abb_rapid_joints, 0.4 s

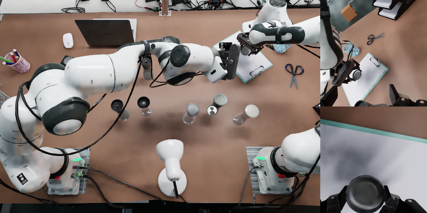R joints -17 36 23 -106 -20 138 -116, 636 -477 47, -1 1 -100, 74 67 0, 65. L joints -50 39 -15 -84 20 171 34, 399 -277 315, 31 -71 -63, -84 11 -54, 89. Camera -44 18 1044, 32 2 -95, -1 -100 -2
T_ROB_R: MoveAbsJ [-16.9,35.9,22.7,-106.0,-20.0,138.1,-115.5], vmax, fine, tool0;
T_ROB_R: g_MoveTo 65.5;
T_ROB_L: MoveAbsJ [-49.9,38.6,-14.9,-83.5,19.9,171.0,33.8], vmax, fine, tool0;
T_ROB_L: g_MoveTo 88.5;

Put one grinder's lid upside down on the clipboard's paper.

T_ROB_R: MoveAbsJ [-14.8,39.1,21.1,-104.3,-21.6,140.1,-113.3], vmax, fine, tool0;
T_ROB_R: g_MoveTo 24.7;
T_ROB_L: MoveAbsJ [-51.6,39.4,-13.7,-81.7,18.1,167.9,33.9], vmax, fine, tool0;
